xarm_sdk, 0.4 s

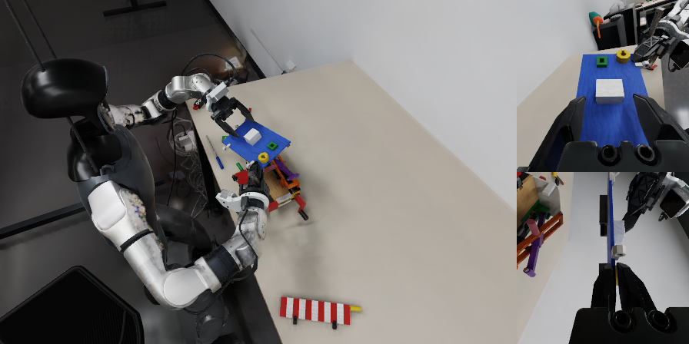R 319 -91 218, 46 89 4, -35 14 93, 4. L 328 26 243, 38 -88 -29, -91 -30 -29, 51. Camera 117 -545 792, 26 58 -77, 92 -40 0
right.set_servo_cartesian([318.9, -90.8, 217.8, 87.4, 22.0, 151.7])
right.set_gripper_position(40)
left.set_servo_cartesian([327.9, 25.6, 242.5, -134.4, -65.8, -114.7])
left.set_gripper_position(530)

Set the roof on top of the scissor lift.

right.set_gripper_position(0)
left.set_servo_cartesian([323.4, 34.8, 245.5, -134.5, -65.9, -114.6])
left.set_gripper_position(527)
